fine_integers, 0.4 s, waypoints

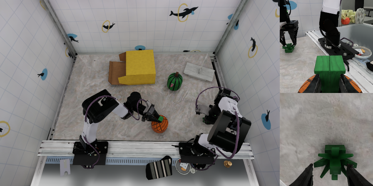R 170 -392 41, -2 1 -100, 90 -43 -3, 43. L 140 -92 118, -49 -87 -7, -87 49 0, 18. Camera -165 -14 946, 50 4 -87, 2 -100 -3
16956,-39198,4130,-26336,-16669,177,4306,13983,-9237,11780,8662,-14696,7997,1788

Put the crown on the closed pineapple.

17540,-39498,3822,-26389,-16900,-46,4398,14660,-9412,11584,8956,-14593,8247,0
